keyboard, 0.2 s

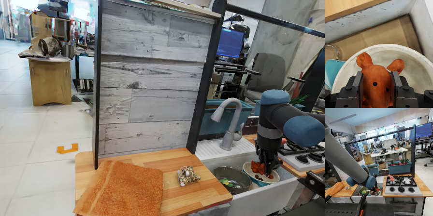R 452 390 558, 29 95 8, 9 6 -99, 26. Camera 490, 5 35 93, 99 -15 0

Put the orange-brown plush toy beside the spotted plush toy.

> a4 r38 s1 k1 j4 x10
